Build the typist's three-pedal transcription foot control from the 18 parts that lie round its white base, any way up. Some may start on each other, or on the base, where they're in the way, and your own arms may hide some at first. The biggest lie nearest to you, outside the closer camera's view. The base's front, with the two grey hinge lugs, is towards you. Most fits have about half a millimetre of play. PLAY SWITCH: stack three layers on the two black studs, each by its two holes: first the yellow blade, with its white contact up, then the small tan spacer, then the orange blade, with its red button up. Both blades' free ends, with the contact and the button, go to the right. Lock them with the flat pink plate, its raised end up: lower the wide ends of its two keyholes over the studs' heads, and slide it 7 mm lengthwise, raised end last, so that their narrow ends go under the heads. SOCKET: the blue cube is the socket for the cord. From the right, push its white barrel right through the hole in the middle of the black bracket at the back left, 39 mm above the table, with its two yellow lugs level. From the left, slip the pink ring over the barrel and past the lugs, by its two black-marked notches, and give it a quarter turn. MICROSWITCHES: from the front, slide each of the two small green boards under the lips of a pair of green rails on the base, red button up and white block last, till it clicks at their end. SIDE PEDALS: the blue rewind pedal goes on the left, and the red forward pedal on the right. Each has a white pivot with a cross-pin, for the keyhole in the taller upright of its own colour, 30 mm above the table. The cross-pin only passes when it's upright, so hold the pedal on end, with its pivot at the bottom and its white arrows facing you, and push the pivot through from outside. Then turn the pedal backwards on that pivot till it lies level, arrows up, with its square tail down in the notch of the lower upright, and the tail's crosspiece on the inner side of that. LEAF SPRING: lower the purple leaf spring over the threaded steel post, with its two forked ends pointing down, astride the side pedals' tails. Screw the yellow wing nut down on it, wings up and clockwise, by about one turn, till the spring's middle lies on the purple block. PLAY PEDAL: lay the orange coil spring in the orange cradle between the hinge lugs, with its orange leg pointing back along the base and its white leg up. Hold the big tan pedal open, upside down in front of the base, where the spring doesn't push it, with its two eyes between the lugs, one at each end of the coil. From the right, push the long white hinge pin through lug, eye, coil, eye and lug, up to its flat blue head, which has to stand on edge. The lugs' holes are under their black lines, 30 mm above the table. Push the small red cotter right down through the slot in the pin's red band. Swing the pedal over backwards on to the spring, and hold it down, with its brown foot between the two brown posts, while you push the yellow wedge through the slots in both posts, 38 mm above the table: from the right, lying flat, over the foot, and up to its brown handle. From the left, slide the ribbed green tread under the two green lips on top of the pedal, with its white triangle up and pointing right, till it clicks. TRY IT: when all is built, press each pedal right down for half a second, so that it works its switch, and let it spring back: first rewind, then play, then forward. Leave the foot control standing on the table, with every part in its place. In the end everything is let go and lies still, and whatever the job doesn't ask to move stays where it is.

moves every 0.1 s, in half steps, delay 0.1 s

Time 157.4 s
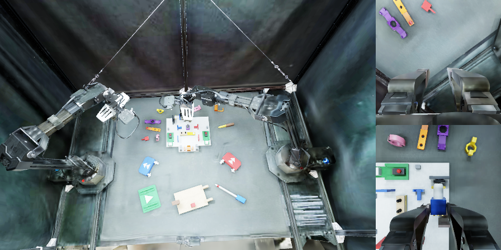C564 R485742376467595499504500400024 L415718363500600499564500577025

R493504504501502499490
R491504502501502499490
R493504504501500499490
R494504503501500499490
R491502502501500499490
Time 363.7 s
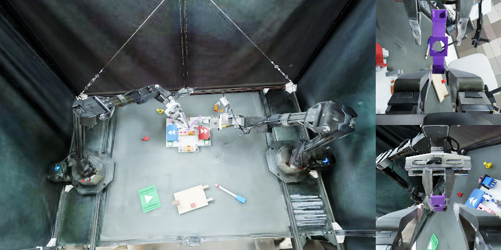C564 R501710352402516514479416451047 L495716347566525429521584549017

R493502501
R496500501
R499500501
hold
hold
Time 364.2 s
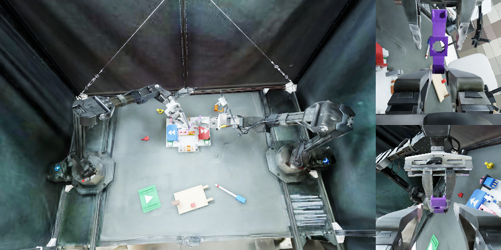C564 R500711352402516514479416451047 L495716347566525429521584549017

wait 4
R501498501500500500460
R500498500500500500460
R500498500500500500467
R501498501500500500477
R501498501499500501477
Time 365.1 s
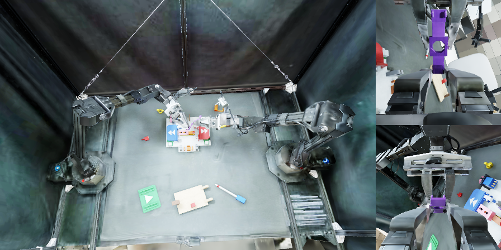C564 R500711352402516514479416451024 L495716347566525429521584550017

R500498500499500501477
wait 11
L500498503501500499514
L500500500500500500512
L500500503500500500509
hold
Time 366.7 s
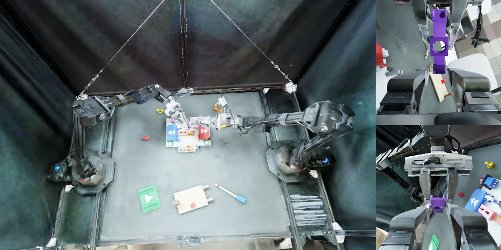C564 R500710352402515514480415451024 L495716347566525429521584549027

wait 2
L485494519
L470486535
L446484548
L429484553
L424480544
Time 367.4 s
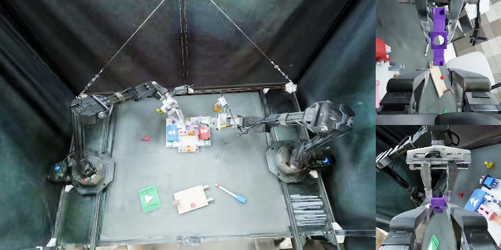C564 R500711352402516514480415451024 L489715351565525428521585548027

L418482525506502500500
L415486507510504502500
L412490498511504503500
L441492497507502502500
R499506520493510498490 L441496488514508509500
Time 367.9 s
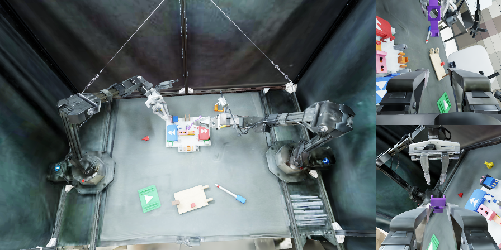C564 R500711352402516514479415451024 L472713355564528428520584551027

R498510540485520495490 L432504475523514517500
R497510535488516495490 L444500480522510513500
R496512541482520495490 L446502484525510516500
R498516552476526494490 L443508484529512520500
R499520559471532494490 L439508485534514523500
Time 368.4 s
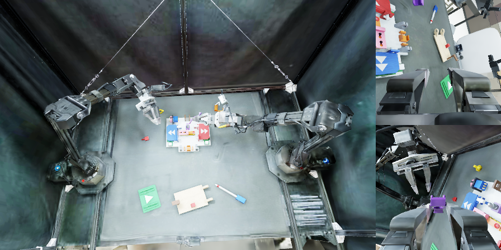C564 R499713359405521523471412463024 L461714352554545429517577561027

R501520558469532495490 L438510488537512523500
R504522553468530494490 L437510492537512523500
R506522551468530494490 L438508494538512525500
R506522546466530495490 L438506499537512526500
R506524543465530497490 L437504505538510525500
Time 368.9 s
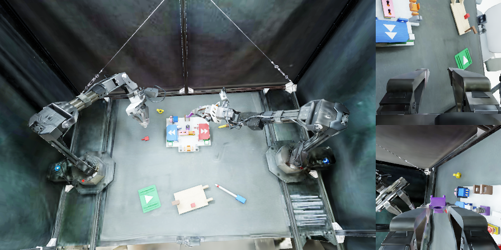C564 R500718370414534538461408493024 L447715351537571440512560579027

R505526536466528498490 L436504509538510525500
R507524532466526498490 L434502513540508523500
R504524526466524498490 L434498516540506523500
R504526523463526498490 L434494519540506523500
R505524517463524498490 L433490525538506522500
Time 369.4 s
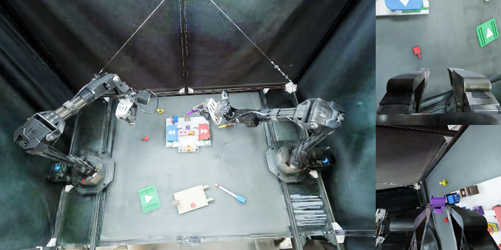C564 R501724376423547543460412525024 L433714354520591463510536593027

R504524513463524501490 L433490527538504522500
R501522510463522501490 L433490530540502523500
R500522506463522501490 L434492532541502522500
R499520501463520501490 L448512525534502518500
R496518496462520502490 L459534523526502514500
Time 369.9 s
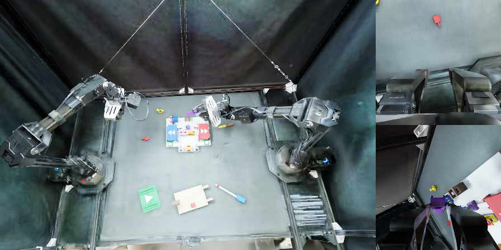C564 R502731378431560540467424556024 L419711359505599491510509599027

R493516493460520503490 L475544514514500509500
R493514493460520503490 L488544508505498506500
R492510488460518503490 L496530504
R490510485460516503490 L497518503
R486508481459516505490 L497512503
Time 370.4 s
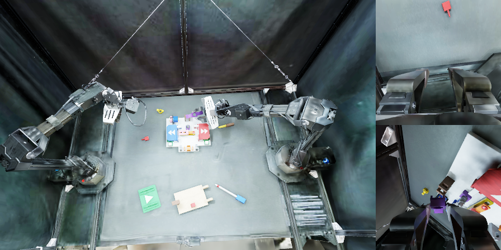C564 R500735375435570529477445580024 L415717361501600499511501599027

R484506479460516506490 L498508504
R482502476458514508490 L498508504
R479500476458514508490 L499508501
R477496475458514508490 L499508501
R476494473457512509490 L499508501
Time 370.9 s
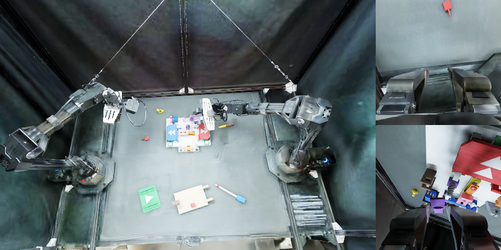C564 R497736369434574513488472595024 L415717361501600499510501599027

R473494473458510510490 L499506501
R473494479460510512490 L500506503
R481494488473508508490 L500506503
R490502498486504505490 L500506503
R498510504493502504490 L500506503
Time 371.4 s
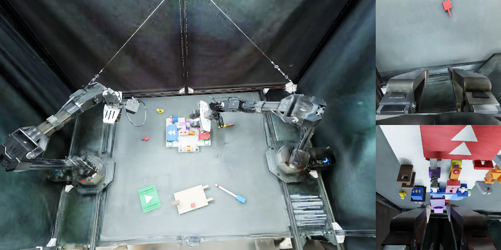C564 R492737364430571498495498600024 L415717361500600499510501599027

R498512507494502503490 L499506501
R500512506 L500504500
R501508504
R503508506
R503512506
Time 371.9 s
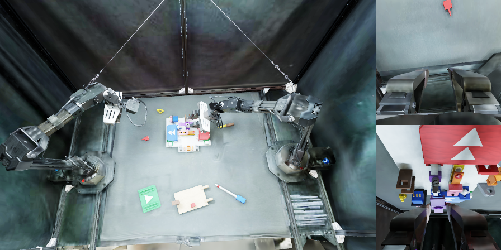C564 R492739365429570497495500600024 L414718362500600499510501600027

R504512504
R504508504
R505502503
R506500500
R506500500
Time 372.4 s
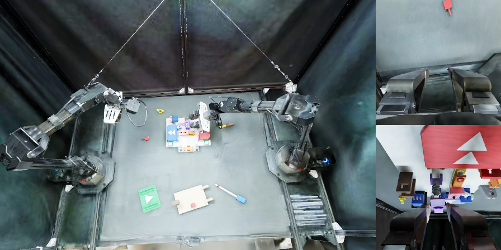C564 R491741365429570497495500600024 L415718362499600499510501599027

R506500500
R506500500
R506500500
R506500500
hold
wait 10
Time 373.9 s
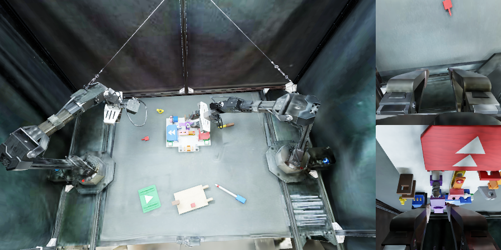C564 R492741365429571496496501600024 L415718362499600499510501599027

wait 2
R501506504500502503490
R501510504
R502512509500502506490
R501516507
R503518506
R501518499
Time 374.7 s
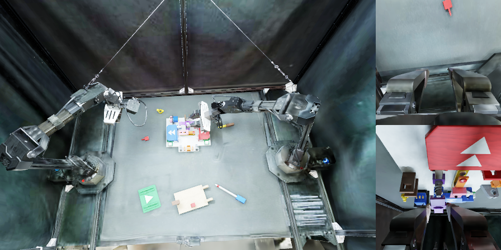C564 R492741366426567498497500600024 L415718362499600499510501599027

R501518499
R503518497
R503518497
R501518499
R501518499
R501518499
R501518499
R501518499
R501518499
R501512499
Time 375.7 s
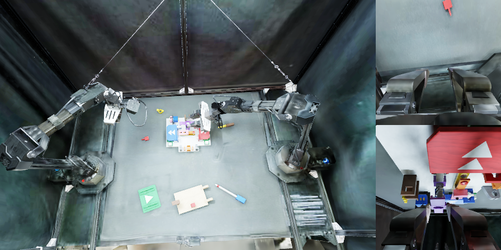C564 R492742367426568498497500600024 L415718362499600499510501599027

R500510497
R500510497
R501510499
R501510499
R501510499
R500508500
R500506500
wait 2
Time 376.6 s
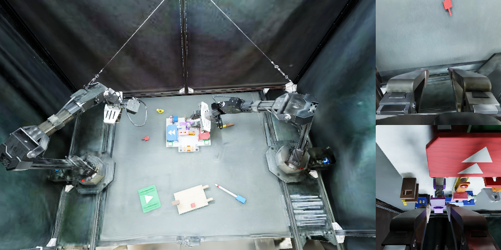C564 R493743367427568497497501600024 L415718362499600499510501599027

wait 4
R499504499
R499508499500502503490
R499510499
R500512497
R502510496
R502508496
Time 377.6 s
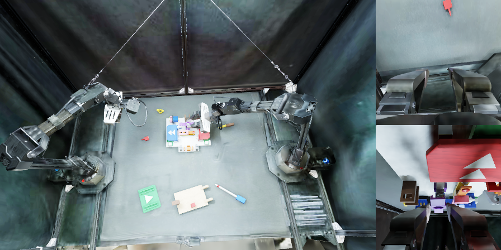C564 R492745367426567498498501600024 L415718362499600499510501599027

R503510495
R502510496
R502512496
R503512497
R502512496
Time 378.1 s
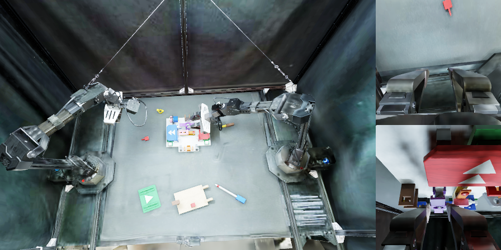C564 R492746367426567498498501600024 L415718362499600499510501599027

R503514497
R503516495
R500500500500500500490
R500500500
R501500499
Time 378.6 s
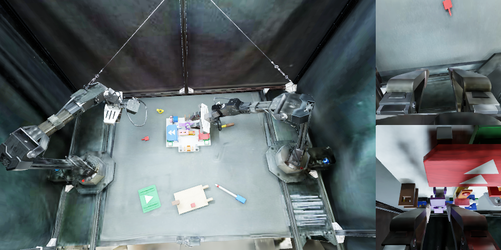C564 R492746367425566498498501600024 L415718362499600499510501599027

R500498500
R500496500
R500496500
R500492500
R497490500
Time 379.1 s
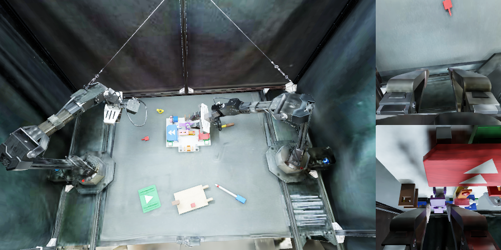C564 R492746367426567498498501600024 L415718362499600499510501599027

R497490500
R497490500
R497490500
R496486498503500503490
R492482497
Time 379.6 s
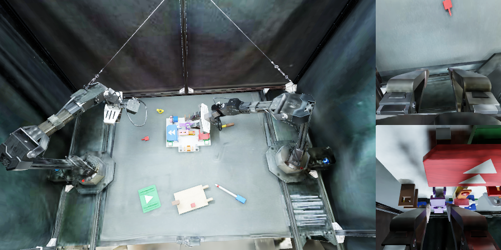C564 R492746367426567498498501600024 L415718362499600499510501599027

R493486498
R496490498
R497494500500500503490
R499500499
R497502500
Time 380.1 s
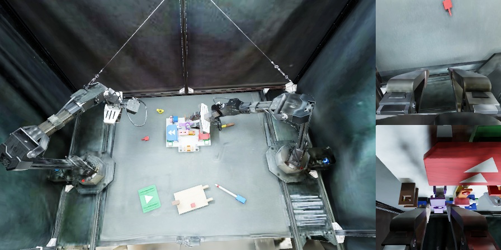C564 R492746367426567498498500600024 L415718362499600499510501599027

R497504500
R497506500
R496504501
R496504501
R500500500
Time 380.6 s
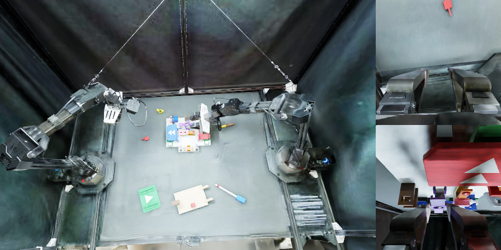C564 R491746367425566498498500600024 L415718362499600499510501599027

R500500500
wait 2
R499496501
R497490503501500501490
R498484504
R497478505
R495474507501502504490
R495474507
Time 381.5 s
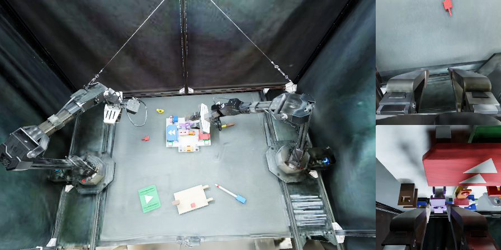C564 R492746366426567498498501600024 L415718362499600499510501599027

R497472508501500504490
R498474504
R499476501501496504490
R499484501
R500490503500500503490
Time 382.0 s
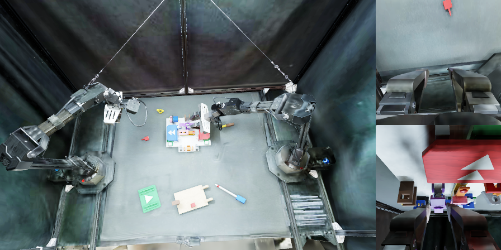C564 R492745366426567497496501600024 L415718362499600499510501599027

R501498504
R501502501500500500490
R503504500
R503508500
R504512502
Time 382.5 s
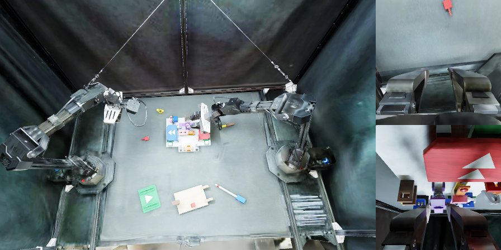C564 R492745366425566497496500600024 L415718362499600499510501599027

R506512500
R506512500
R506512500
R504512502
R504512502
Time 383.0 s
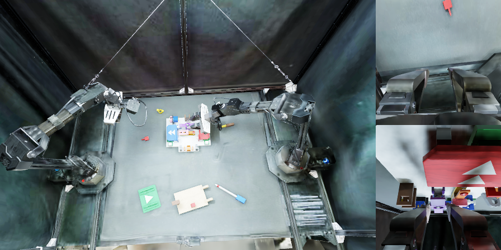C564 R492746366425566497496500600024 L415718362499600499510501599027

R504512502
R506512500
R504510502
R506512500
R506514500
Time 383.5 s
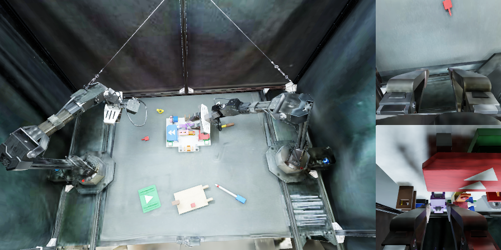C564 R492747366425566497496500600024 L415718362499600499510501599027

R506512500
R504512499
R504514499
R506514500
R506514500
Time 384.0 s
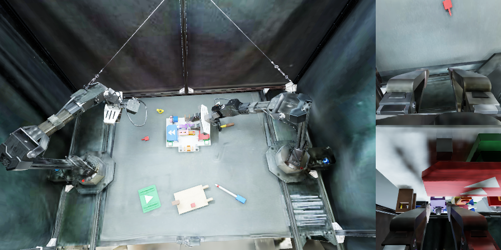C564 R492748366425566497496500600024 L415718362499600499510501599027

R506514500
R506512500
R506512500
R506512500
R506510500
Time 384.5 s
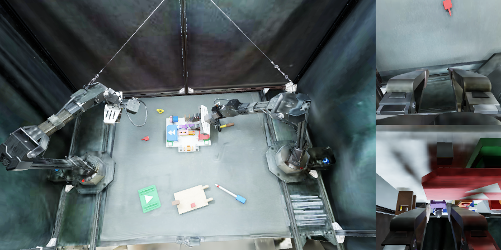C564 R492749366425566497496500600024 L415718362499600499510501599027

R506508500
R506508500
R506508500
R506508500
R506508500
R506508500
R504508499
R504506499
R503506500
R503506500
R503504500
R503504500
R503504500
R503504500
R503504500
R503502500
hold
hold
R500500500
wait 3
R497488500501500501490
R494478500501500504490
R494474503
R493470504
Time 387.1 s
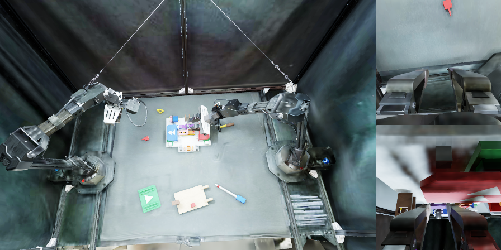C564 R492750366425566496496501600024 L415718362499600499510501599027

R494472505
R493474504
R494480503
R497484503503500503490
R497486503
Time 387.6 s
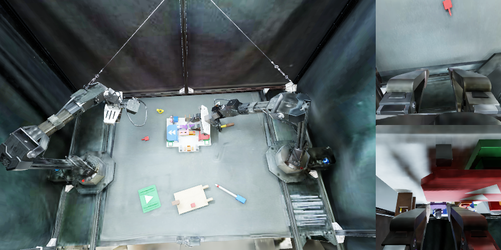C564 R492750366426567496496501600024 L415718362499600499510501599027

R496486504
R497486503
R497484503
R496486504
R496486504
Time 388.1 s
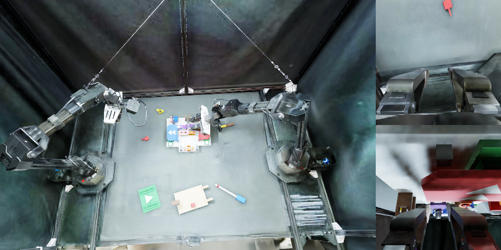C564 R492750366425567496496501600024 L415718362499600499510501599027

R496484504
R497486503
R496486504
R496484504
R493476504
R491470505
R494476503
R497482503
R497484503
R496480504
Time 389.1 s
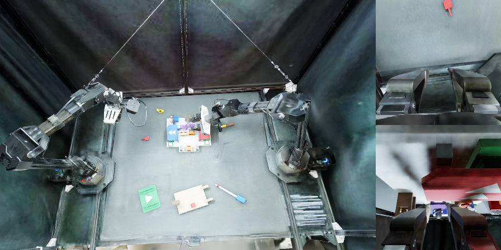C564 R492750366426567496496501600024 L415718362499600499510501599027

R496484504501500501490
R498488504
R497490503
R497490503
R497490503
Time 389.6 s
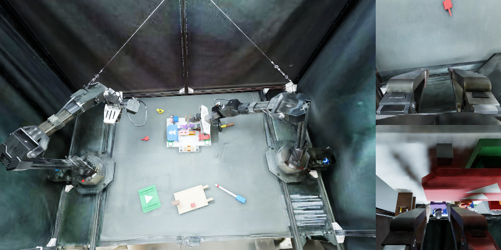C564 R493750366426567496496502600024 L415718362499600499510501599027

R498490504
R497490503
R497490503
R498490504
R497490503
R497490503
R497490503
R497490503
R497490503
R496484504
R494476505
R494476505
R494478505
R496484504
R497488503
